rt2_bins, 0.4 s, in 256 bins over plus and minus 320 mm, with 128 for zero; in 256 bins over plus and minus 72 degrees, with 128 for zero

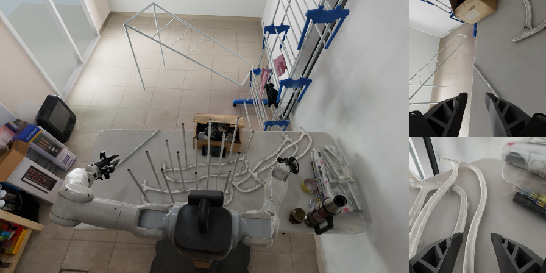R 518 -553 75, 62 -56 -55, -67 -74 0, 36. L 365 504 291, 75 -31 -58, -63 -9 -77, 21. Camera -193 -2 1379, 56 2 -83, 6 -100 1

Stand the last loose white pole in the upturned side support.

0 128 128 128 128 128 128 144 127 129 125 126 129 130 187
